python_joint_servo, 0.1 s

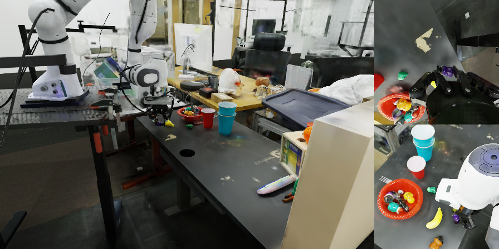R joints 1 51 -4 -133 -29 185 -49, 423 28 36, -1 1 -100, -97 23 1, 46. Camera 351 -1141 548, 17 90 -40, 98 -18 1
arm.servo_j([0.023, 0.894, -0.064, -2.324, -0.512, 3.226, -0.862])
arm.gripper.move(0.046)

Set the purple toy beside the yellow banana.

arm.servo_j([0.045, 0.951, -0.075, -2.269, -0.495, 3.236, -0.848])
arm.gripper.move(0.006)
